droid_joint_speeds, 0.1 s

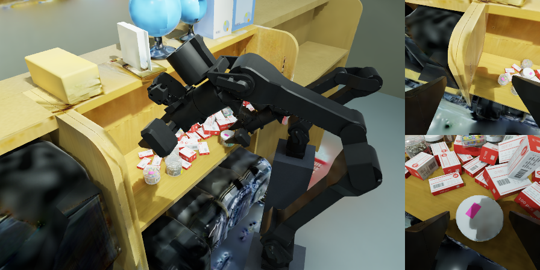R joints 8 48 7 1 0 0, 247 -197 40, 76 10 -65, 13 -99 0, 78. L joints 3 65 84 -59 2 2, 303 241 339, 77 1 -64, 0 -100 -1, 86. Camera 35 667 697, 28 -75 -60, -94 -35 0

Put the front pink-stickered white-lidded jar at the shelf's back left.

[-0.02, 0.06, -0.05, 0.13, -0.01, -0.01, 0.09, 0.03, -0.01, 0.09, -0.10, 0.02, 0.02, 0.00]
